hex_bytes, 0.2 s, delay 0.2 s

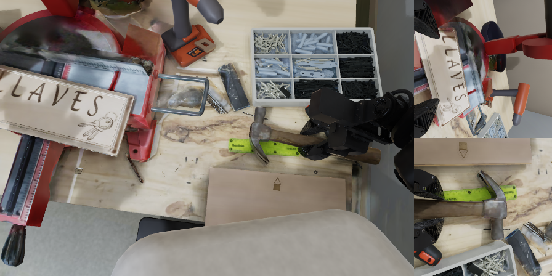R 216 754 194, -38 92 9, 22 0 98, 31. L -395 514 162, 41 59 70, 87 -2 -49, 92. Camera 776, 0 97 26, 100 0 0

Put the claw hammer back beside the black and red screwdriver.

80080080080A8057F7750800800800800800800000
